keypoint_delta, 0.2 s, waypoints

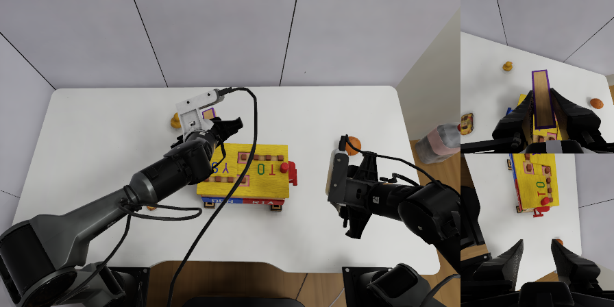R 209 614 180, -24 89 40, 22 -35 91, 55. L -68 618 339, 7 72 69, 92 -31 23, 31. Camera 854, -3 92 40, 100 4 0

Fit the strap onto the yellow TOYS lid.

R501501501497501495499498504 L534515477464509494520486511
